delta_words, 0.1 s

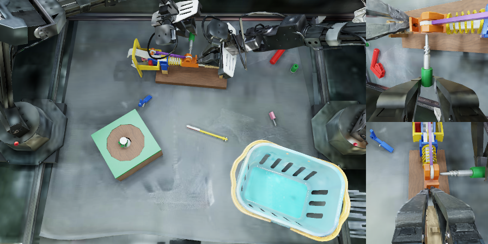R 39 763 451, -78 61 9, 10 -2 99, 0. L 14 764 543, 46 88 -10, -88 47 10, 16. Camera 862, -2 95 32, 100 2 0

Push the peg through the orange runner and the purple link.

R right 2 down 2 away 2 tipaway 0 L right 0 tipaway 0 close 16
